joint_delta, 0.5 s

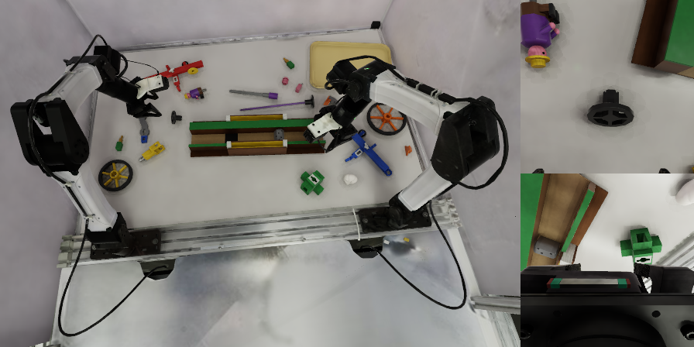R joints 27 95 71 -66 -27 -90, 226 -199 130, -21 41 -89, -89 -45 0, 64. L joints -3 118 93 -56 29 75, 418 300 99, 10 -48 -87, -98 -18 -1, 64. Camera -145 5 885, 36 -2 -93, -9 -100 -2

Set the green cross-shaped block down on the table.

R580425320590477476501 L501480501485508493501
